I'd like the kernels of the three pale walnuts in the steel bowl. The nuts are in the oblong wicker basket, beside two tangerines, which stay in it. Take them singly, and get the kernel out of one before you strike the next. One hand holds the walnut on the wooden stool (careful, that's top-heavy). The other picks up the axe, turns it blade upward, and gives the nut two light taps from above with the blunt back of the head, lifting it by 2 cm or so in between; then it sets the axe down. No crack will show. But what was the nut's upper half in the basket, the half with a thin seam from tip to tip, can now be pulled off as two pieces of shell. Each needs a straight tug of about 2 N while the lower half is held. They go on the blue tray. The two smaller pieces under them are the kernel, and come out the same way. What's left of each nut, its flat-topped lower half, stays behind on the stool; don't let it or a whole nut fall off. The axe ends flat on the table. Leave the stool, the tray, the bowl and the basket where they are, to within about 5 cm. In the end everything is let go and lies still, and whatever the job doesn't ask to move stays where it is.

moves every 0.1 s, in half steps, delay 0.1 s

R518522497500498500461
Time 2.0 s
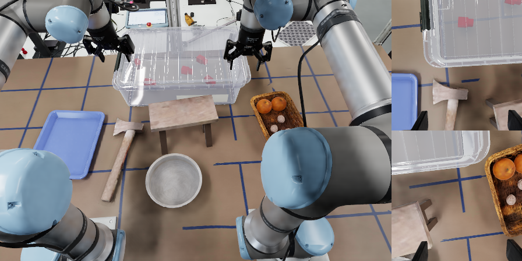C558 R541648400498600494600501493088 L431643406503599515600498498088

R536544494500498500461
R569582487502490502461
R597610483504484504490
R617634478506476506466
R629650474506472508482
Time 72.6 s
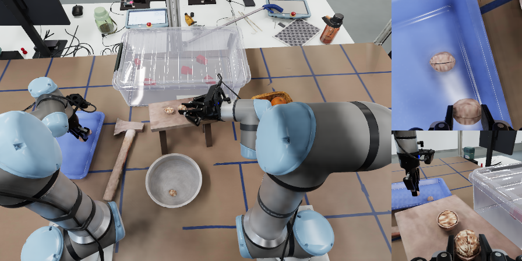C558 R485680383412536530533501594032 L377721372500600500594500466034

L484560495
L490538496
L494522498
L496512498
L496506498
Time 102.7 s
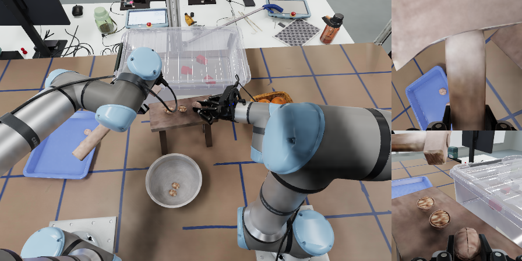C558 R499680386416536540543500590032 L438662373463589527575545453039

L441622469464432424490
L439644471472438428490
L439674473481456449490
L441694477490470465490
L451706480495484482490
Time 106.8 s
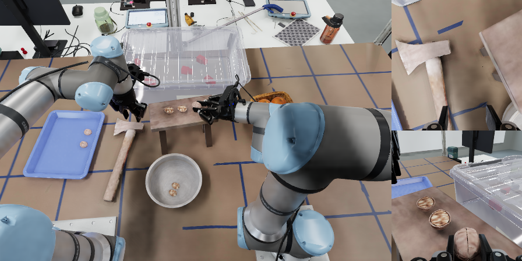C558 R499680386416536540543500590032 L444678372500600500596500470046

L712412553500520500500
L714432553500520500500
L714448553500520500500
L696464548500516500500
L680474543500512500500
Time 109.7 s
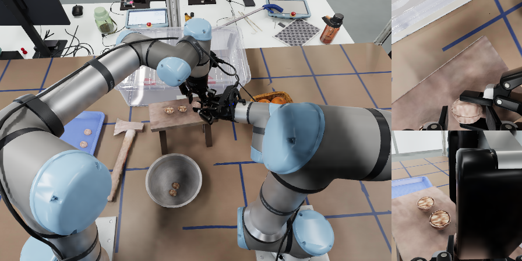C558 R499680386416536540543500590032 L500678387500600500591500458046

L498506500500500500495
L498502500500500500460
L498500500500500500460
L498500500500500500460
L498500500500500500460
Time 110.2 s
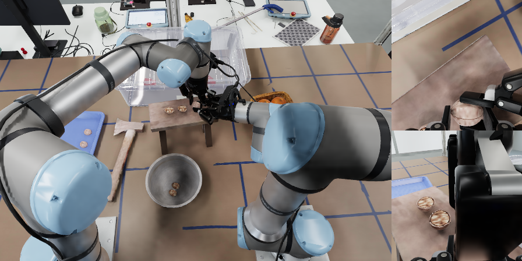C558 R499680386416536540543500590032 L500679387500600500591500458038

L498498500500500500465
L498498500500500500465
L498498500500500500465
hold
L498490500
L498482500
L498456500
L500430500
L482410497
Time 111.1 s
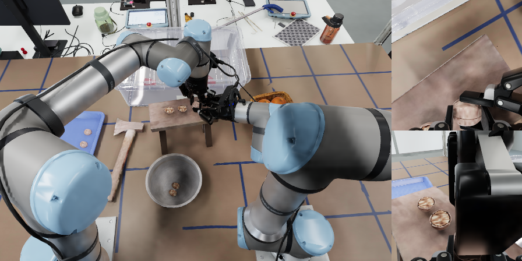C558 R499680386416536540543500590032 L500677387500600500591500458035

L466398492
L419418480
L375440470
L336474460
L310504452
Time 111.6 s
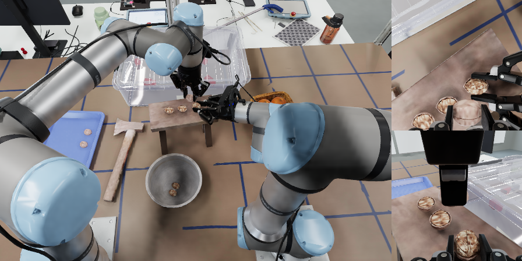C558 R499680386416536540543500590032 L492666385500600500591500458035

L298528450
L292544448
L290558447
L290568447
L292574448
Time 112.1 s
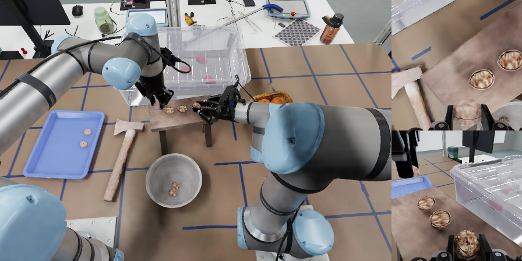C558 R499680386416536540543500590032 L462670378500600500591499458035

L294580448
L296586448
L298588448
L300594448
L300596448
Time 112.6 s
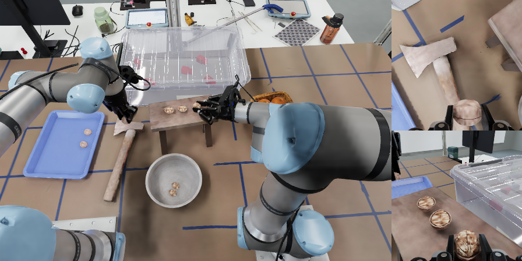C558 R499680386416536540543500590032 L431682370501600500591499458035

L302602448
L304604448
L308610448
L312614451
L320622453
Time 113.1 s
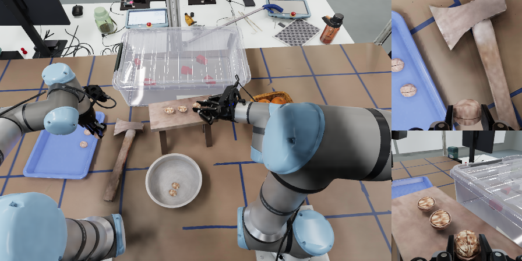C558 R499680386416536540543500590032 L402698363501600500591499458035

L328628453
L354632461
L380632466
L417616476
L449602483
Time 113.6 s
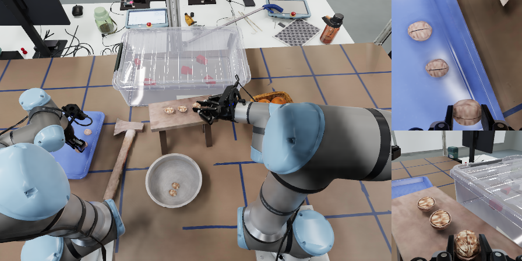C558 R499680386416536540543500590032 L378717357501600500591500458035

L472578491
L486560495
L492538498
L496524498
L498512498
